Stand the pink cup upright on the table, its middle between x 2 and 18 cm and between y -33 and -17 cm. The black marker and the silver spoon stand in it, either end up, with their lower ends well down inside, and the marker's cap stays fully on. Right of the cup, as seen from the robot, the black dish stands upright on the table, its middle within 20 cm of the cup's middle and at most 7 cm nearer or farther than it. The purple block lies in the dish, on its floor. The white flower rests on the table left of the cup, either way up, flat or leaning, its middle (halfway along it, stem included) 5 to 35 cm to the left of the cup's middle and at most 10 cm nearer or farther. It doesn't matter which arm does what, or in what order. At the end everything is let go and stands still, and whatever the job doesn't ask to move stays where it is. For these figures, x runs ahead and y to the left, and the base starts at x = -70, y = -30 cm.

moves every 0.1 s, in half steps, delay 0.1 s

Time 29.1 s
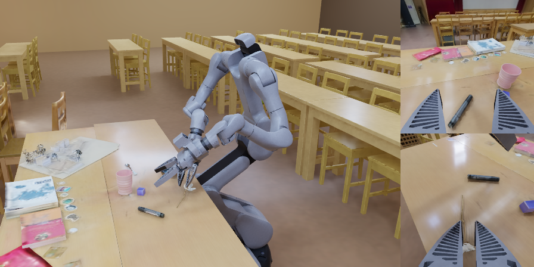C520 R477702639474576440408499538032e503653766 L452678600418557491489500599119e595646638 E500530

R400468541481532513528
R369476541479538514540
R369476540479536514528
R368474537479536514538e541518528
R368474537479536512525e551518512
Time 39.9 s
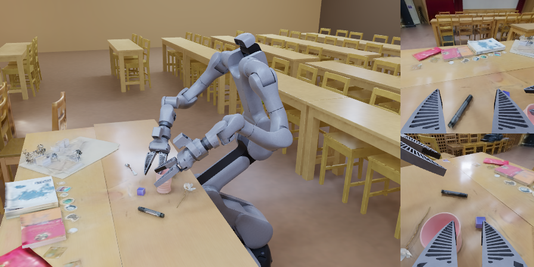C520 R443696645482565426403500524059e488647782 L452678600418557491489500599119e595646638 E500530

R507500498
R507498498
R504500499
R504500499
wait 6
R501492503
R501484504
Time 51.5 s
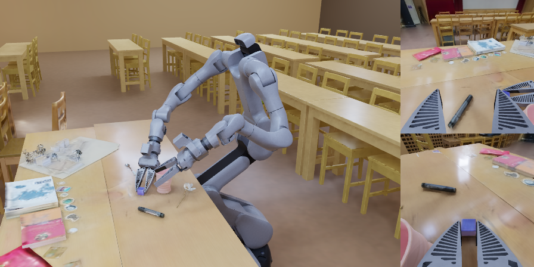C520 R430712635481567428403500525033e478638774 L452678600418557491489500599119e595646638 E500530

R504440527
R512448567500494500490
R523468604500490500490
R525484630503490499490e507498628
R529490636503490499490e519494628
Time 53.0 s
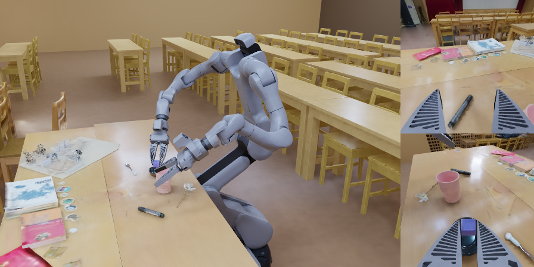C520 R443701684494567426400501508033e483628822 L452678600418557491489500599119e595646638 E500530

R501504503
R501504503
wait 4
R500512500
R500524500
R503530499
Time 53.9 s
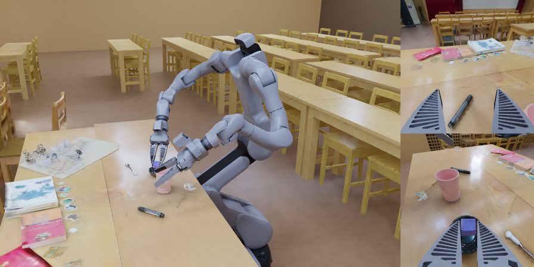C520 R443704685494567426400500509033e484629822 L452678600418557491489500599119e595646638 E500530

R505528497
R505522497
R503516497
R501508498500500500514
R501502498500500500510
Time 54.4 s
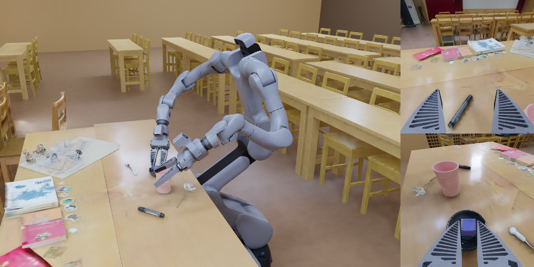C520 R443709685494567426400501509034e485631821 L452678600418557491489500599119e595646638 E500530

R501500496500500500510
hold
hold
hold
hold
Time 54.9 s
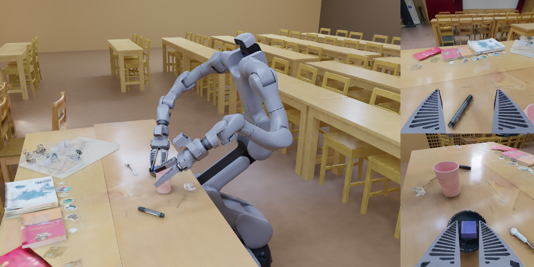C520 R443709685494567426400501509042e485630822 L452678600418557491489500599119e594645636 E500530

R499486515 L498504499497506495500
R500472527 L496508499495510488500
R487450553 L490522497490518472482
R474436574 L483530494487524462482e433408388
R440442594 L479530481483528456471
R416450601 L476530475479528453482
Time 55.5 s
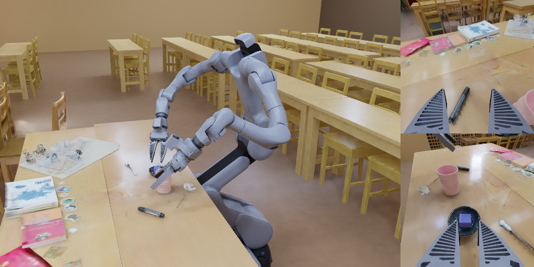C520 R440699698495568426400501508042e486623830 L450688603434576501509507599090e582631620 E500530

R398460606 L475518469480524460478
R392464604e508478520 L470500463483520469489
R390464605e503488509 L471496467485516474483
R406478606 L467488466486514479491
R403474605 L464490474488516477488e400426491
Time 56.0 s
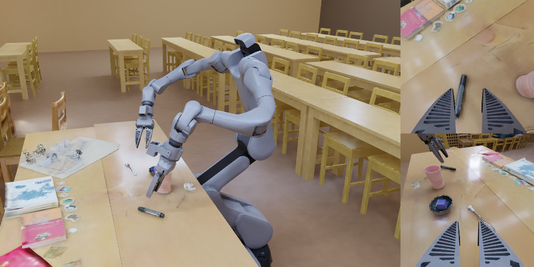C520 R416691725495568427400502508042e486616835 L447698601464593501533512594057e555608607 E500530

R395464603 L464492476488518477493e397432500
R394462598 L454498472489514484492
R395460596 L452522485490514484500
R406462583 L465530497495510490500
R414464569e447510436 L470520501
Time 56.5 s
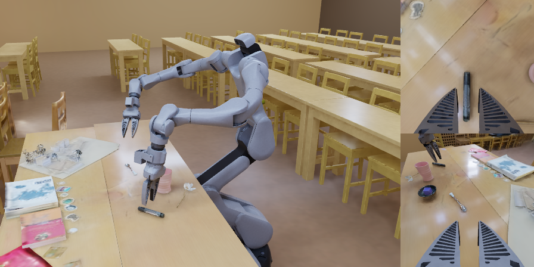C520 R392685751495568427400502509042e480616829 L442705598482598497547511588047e535599609 E500530

R439472545 L487512500
R460480525 L496508499e491492503
R480486510 L501504498e494490500
R492492499 L496494494
R499496496 L497496497
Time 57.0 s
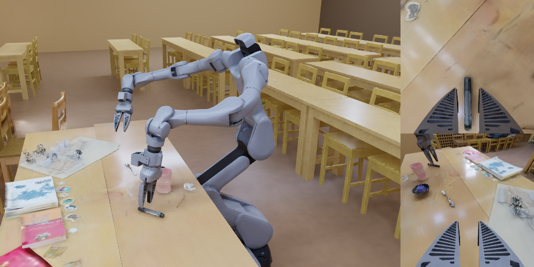C520 R383682759494567426400501509042e473616820 L440707598482598497547512587047e531599610 E500530

R501496498
hold
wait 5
L500504500
L500508500499500497500
L499512502
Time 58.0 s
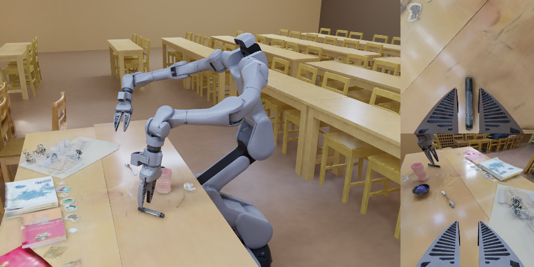C520 R383681758494567426400501509042e473616820 L440708598482598497547512588047e531599610 E500530

L497506501
L498506499
L498510499
L498512499
L500510500
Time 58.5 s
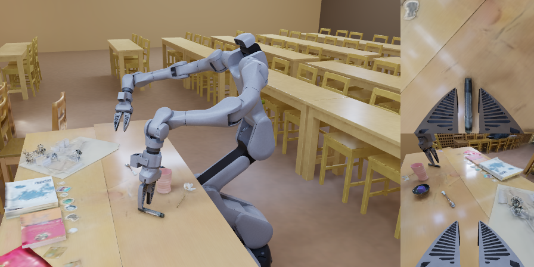C520 R383681758494567426400501509042e473616820 L440710598482598497547511588047e530600611 E500530

L500510500
L500512500
L498512499498498499500
L498508499
L500510500
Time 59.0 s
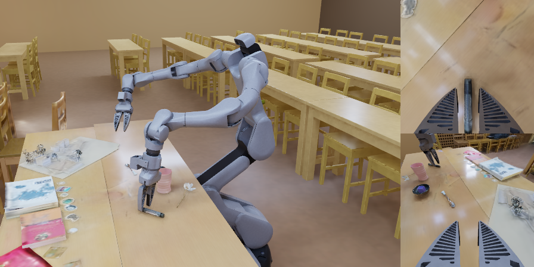C520 R383681758494567426400501509042e473616820 L439712598482598496547512588047e529601612 E500530

L501512498
L499512497
L498508499
L498508499
L498508499
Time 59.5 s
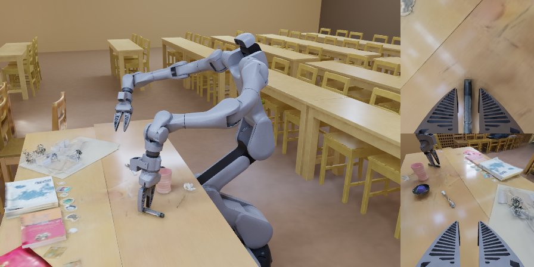C520 R383681758494567426400501509042e473616820 L439714598483598496546512588047e528602612 E500530

L498508499
L499508497
L499508497
L499508497
L498508499
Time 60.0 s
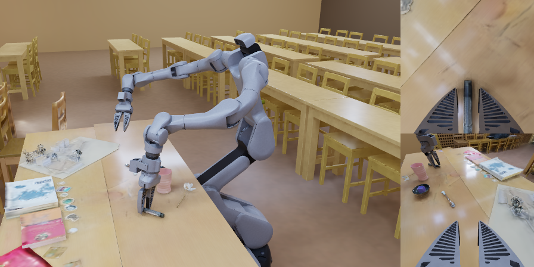C520 R383681758494567426400501509042e473616820 L439715598483598496546512588047e528602613 E500530

L500500500
hold
hold
hold
hold
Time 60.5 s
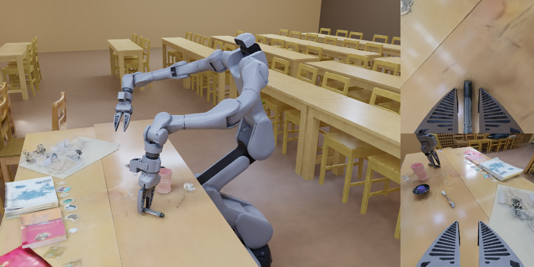C520 R383681758494567426400501509042e473616820 L439715598482598496546512588047e528602613 E500530

hold
hold
L500500500502500501460
L500500500502500501460
L499502502500500500471
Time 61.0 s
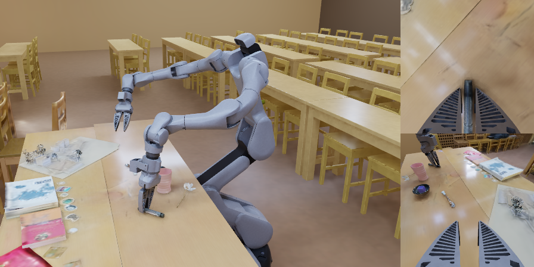C520 R383681758494567426400501509042e473616820 L439715598482598496546512588017e528602613 E500530

L499502502501500498483
L499502502500500500483
L499502502500500500483
L501490503501500503490
L501478503
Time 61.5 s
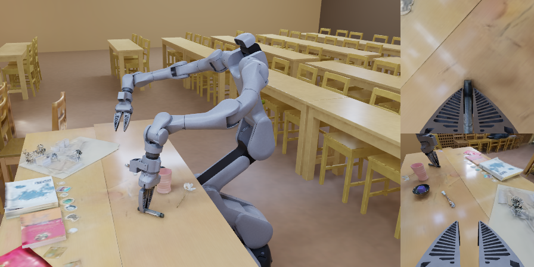C520 R383681758494567426400501509042e473616820 L439714598482598496546512588017e530602612 E500530

L501452504504496508490
L499428508506496513490
L507402511506494519490
L513386519505494523490
L520384523506494525490
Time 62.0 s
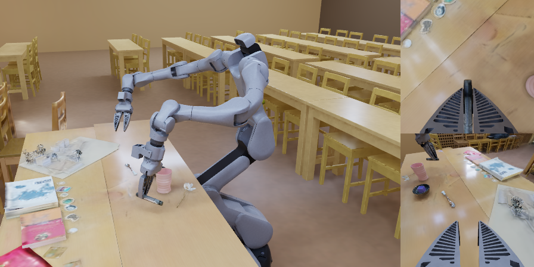C520 R383681758494567426400501509042e473616820 L438693602468595500541514590017e542599607 E500530

L524388529506494525490
L527410532507492523490
L528432537507494523490
L530456543509494524490
L530474550510494522490
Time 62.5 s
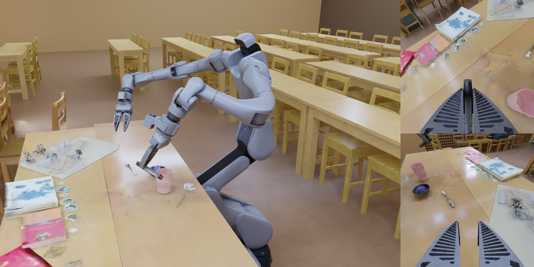C520 R383681758494567426400501509042e473616820 L439663608443582503530518594017e566604606 E500530

L531494565514494528490e595582531
L528492568515492537490
L536518590520490542490
L535524600522490547490
L534524591521488547490e651592629
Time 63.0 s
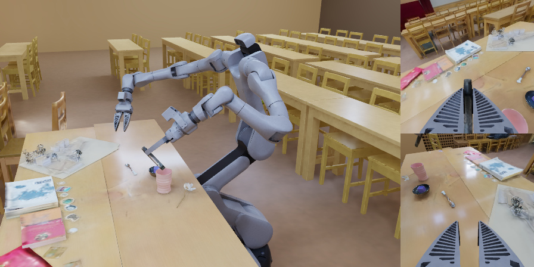C520 R383681758494567426400501509042e473616820 L444658624417555505516515597017e592625620 E500530

L531516579519488546490e639554629
L528510564517488544490
L526506561518490542490
L524508548517488539490
L522512541515488538490
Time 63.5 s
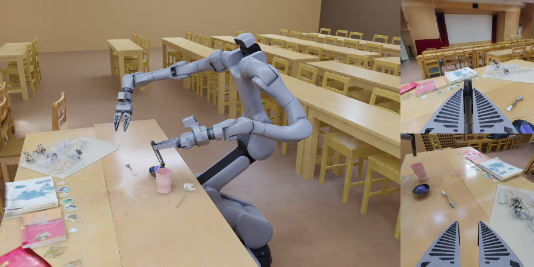C520 R383681758494567426400501509042e473616820 L449659642402519503504505600017e616638647 E500530

L515522524512490529490
L510530508508492520490
L504520499503496509490
L501506498
L498496499
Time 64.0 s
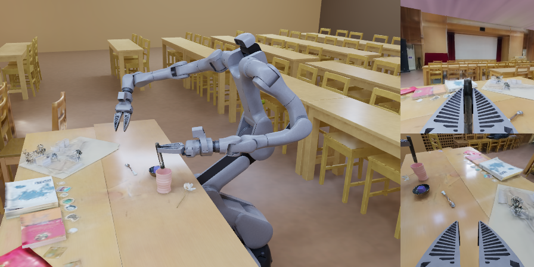C520 R383681758494567426400501509042e473616820 L451663645400504499499499600017e619642659 E500530

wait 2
L497514501
L499530502
L500558500
L500578500
L501582498
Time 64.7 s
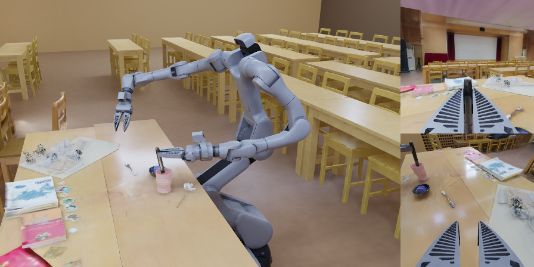C520 R383681758494567426400501509042e473616820 L451674645400504499499500600017e617644660 E500530

L499576497
L499556497
Re498486508 L498540499
Re498484508 L497524501
R489486501 L497518501
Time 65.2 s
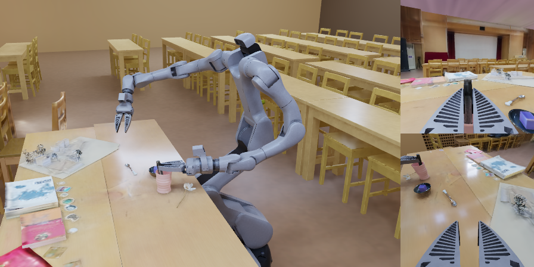C520 R383681758494567426400501508042e473616820 L451687645400504498498499600017e612648661 E500530

L499510502500500500520
R504510501 L499504502500500500520
R502506501 L499500502500500500518
hold
hold
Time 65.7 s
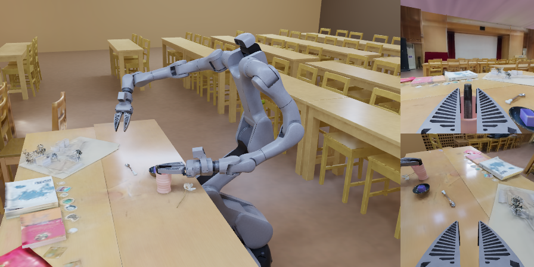C520 R383682758494567426400501509042e473615821 L451688645400504498498499600035e612648661 E500530

hold
hold
R506504489508494502500 L515496499
R511508480513488504500 L528492499
R522514452525482506500 L555482486
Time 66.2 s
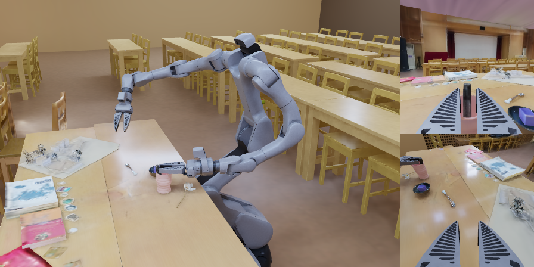C520 R384682756496570429400499504042e472613820 L453688645400504498498500600035e613647660 E500530

R530520428531478508500 L573476477
R540522402537472510500 L534480440
R546526391539470509500e462472456 L488486406
R546522376539470510496e454474435 L459488388
R536512375537472514500 L449488385
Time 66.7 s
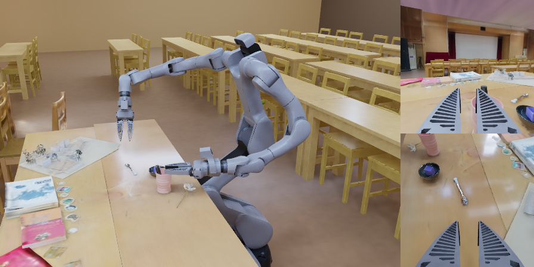C520 R395691735504589456402495480042e466609811 L458684628400504498498499600035e615643654 E500530

R544518371536470512500 L447486384
R549522373539470510500 L447484384
R549524373539470510500 L454484397
R547524374539470510500 L460486409
R536540400531476508500e504484346 L470488436
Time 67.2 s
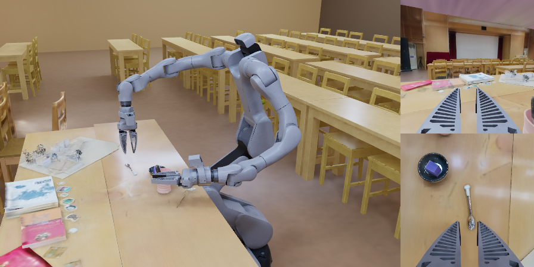C520 R406698707503599489411498455039e459607783 L447682603400505499499500600035e602645642 E500530

R526556426521482507500e520498372 L479490453
R506542456511490506500 L491492476
R507536477506494502500 L497494489
R504524495 L499498496
R502512501 L499498496
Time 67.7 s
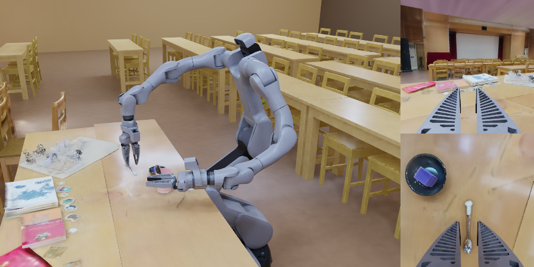C520 R410708697501600500415500447039e461607762 L444681598400504499499500600035e598645639 E500530

R499504502e497494503 L501498496
R499504504 L501498496
R497496497
hold
hold
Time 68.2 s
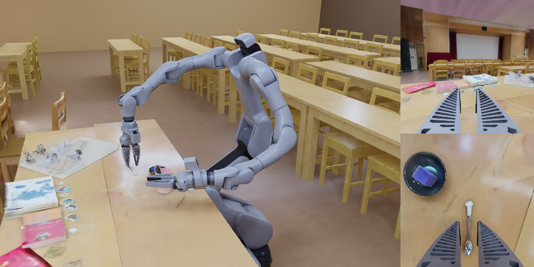C520 R410709697500600500415500447039e461607761 L444680598400504499499500600035e597645638 E500530

hold
hold
R499506502
R500508500
R501512498498502499500
R501510498
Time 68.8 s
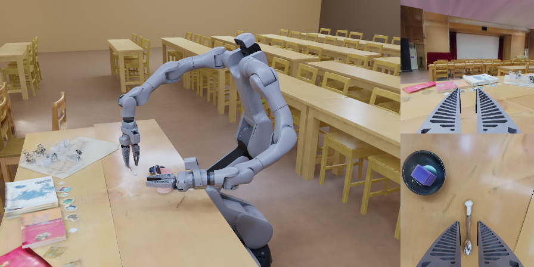C520 R409709697500600500415500447039e462607761 L444680598400504499499500600035e597645638 E500530

R503510499500502500500e497490497
R501510496e497488495
R494502494499502502500
R496502494
R499506497
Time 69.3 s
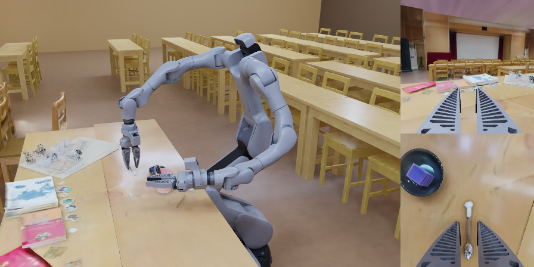C520 R409712697500600500414500449039e462607760 L444680598400504499499500600035e597645638 E500530

R501510498
R503514499
R502510501
R500510500e498494499
R500512500e499494497
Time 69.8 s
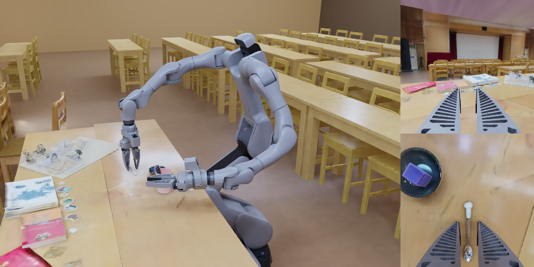C520 R410715698501600501414501449039e463608759 L444680598400504499499500600035e597645638 E500530

R494504494
R497504495
R501506498
R502508501
R500508500
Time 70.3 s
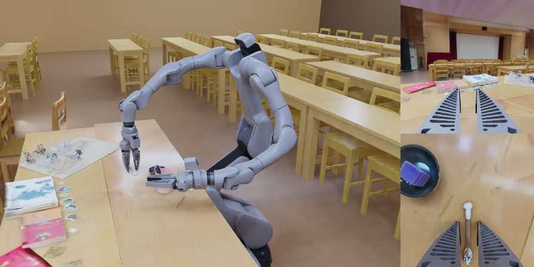C520 R409716697500600500414500449039e463607758 L444680598400504499499500600035e597645638 E500530

R500510500
R502510501
R502510501e497496501
R500500500
R500500500
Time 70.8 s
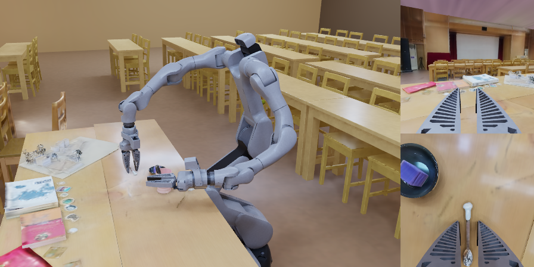C520 R409716697500600500414500449038e464607757 L444680598400504499499500600035e598645639 E500530

R500500500
hold
hold
R500500500500502500461
R500500500500502500461
